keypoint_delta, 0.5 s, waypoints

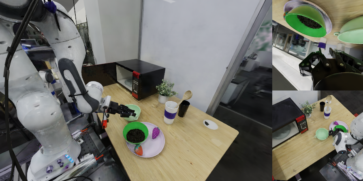R -18 470 505, 91 41 9, -20 24 95, 40. Camera 606, 0 51 86, 100 0 0

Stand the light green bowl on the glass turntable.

R498529491498505490497510498
